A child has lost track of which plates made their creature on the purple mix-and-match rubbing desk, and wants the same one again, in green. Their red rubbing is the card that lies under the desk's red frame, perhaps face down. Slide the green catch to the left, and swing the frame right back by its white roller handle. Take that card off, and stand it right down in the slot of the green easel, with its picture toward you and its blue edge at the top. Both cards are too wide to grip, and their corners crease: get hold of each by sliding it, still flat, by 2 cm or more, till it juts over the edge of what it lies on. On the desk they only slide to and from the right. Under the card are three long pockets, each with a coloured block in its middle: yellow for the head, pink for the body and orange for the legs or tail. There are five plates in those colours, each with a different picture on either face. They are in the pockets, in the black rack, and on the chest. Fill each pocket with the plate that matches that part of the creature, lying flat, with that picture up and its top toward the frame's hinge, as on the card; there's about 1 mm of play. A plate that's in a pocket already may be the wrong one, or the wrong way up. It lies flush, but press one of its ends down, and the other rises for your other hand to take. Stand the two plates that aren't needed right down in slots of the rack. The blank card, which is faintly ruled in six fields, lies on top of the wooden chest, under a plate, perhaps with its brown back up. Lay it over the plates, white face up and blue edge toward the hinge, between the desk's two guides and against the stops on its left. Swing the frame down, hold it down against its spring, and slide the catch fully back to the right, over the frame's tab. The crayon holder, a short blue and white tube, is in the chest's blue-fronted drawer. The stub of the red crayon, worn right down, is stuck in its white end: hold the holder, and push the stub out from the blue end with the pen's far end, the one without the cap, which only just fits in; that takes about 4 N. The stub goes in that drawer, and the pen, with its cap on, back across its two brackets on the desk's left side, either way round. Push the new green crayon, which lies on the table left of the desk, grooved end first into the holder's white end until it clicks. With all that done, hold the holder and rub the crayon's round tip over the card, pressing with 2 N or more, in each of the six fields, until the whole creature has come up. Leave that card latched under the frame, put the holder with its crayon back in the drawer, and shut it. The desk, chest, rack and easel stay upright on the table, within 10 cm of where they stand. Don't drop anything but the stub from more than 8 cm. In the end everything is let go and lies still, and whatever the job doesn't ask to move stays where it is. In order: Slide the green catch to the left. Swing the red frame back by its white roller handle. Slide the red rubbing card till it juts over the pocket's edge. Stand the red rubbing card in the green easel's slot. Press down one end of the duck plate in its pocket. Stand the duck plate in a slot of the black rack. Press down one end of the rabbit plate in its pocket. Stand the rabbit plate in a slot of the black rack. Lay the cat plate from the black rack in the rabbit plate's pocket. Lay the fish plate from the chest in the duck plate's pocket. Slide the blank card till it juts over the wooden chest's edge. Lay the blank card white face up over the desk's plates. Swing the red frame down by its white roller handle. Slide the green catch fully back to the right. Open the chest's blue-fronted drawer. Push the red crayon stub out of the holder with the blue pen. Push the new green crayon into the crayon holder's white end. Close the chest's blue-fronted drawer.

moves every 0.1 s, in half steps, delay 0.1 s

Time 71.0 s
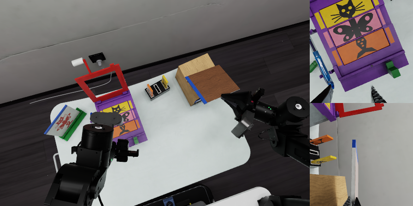C576 R553648295410510542508408540003 L469653259503594533600500491041

R457420501392506549498
R449442500390506548498
R443454498392506547498
R435472497394506548498
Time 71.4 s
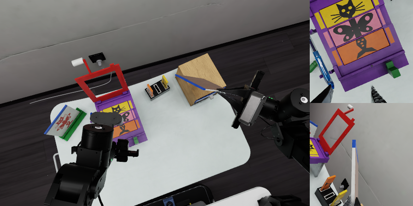C576 R543634294408509538530456584003 L469653259503594533600500491041

R429482495394506548498
R421498494397504547498
R417510494397502547498
R411530492397502547498
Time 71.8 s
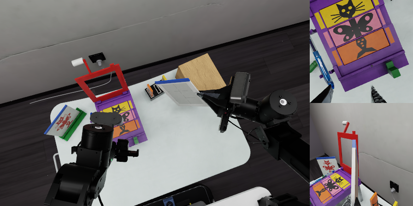C576 R529634291406507533534526590003 L469653259503594533600500491041

R405540490400502546498
R402554489404502545498
R400564488407500544498
R402566489412500542498
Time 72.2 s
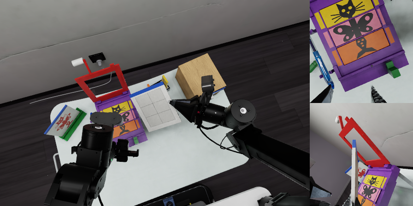C576 R510646287404504529520582553004 L469653259503594533600500491041

R404564489416500541498
R419560495439500532498
R433558502459500525498
R461540519482504514498
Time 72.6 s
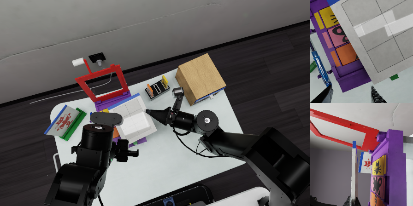C576 R492662284404499526502600509004 L469653259503594533600500491041

R477536521493506506498
R489506513502504505498
R493494506504502506498
R497488503504502506498
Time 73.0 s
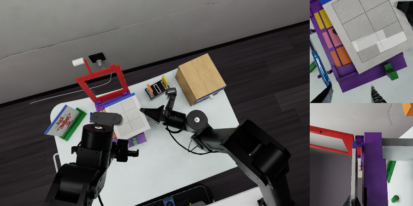C576 R489669287404499528499600502003 L469653259503594533600500491041

R499490504
R499490504
R499492502
R499492502
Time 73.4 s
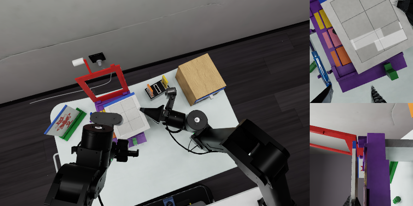C576 R488668287404497528498600503003 L469653259503594533600500491041

R499496502
hold
hold
hold
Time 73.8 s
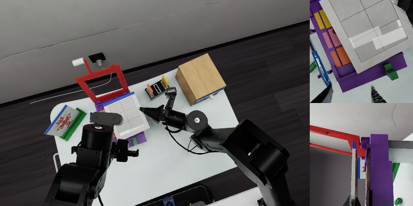C576 R488668287404496529497600503003 L469653259503594533600500491041

hold
R501502496500510500498
R503504493500520500498
R503504493501516498498
R503496499503506499498
R503492503
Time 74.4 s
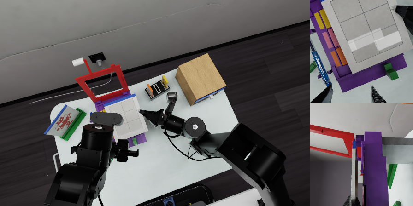C576 R488669285407498536498600502003 L469653259503594533600500491041

R502492505
R501494503
R501494503
R502496501
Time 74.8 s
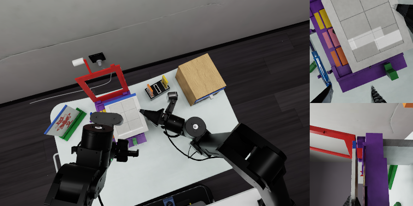C576 R488669286407497536498600503003 L469653259503594533600500491041

hold
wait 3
R501500503
R501500503503500499498
R501504503
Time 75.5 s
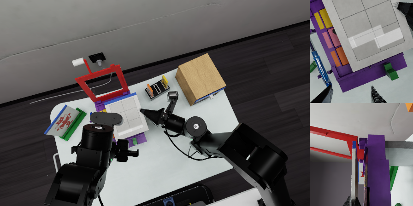C576 R489668286407497537498600504003 L469653259503594533600500491041

R500508500
R498510499
R499514497
R500512496
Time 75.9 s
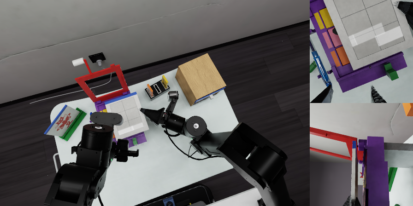C576 R489669286407497537499600505003 L469653259503594533600500491041

R502510494
R501510496496500499498
R501514498491500496498
R498514499491500496498
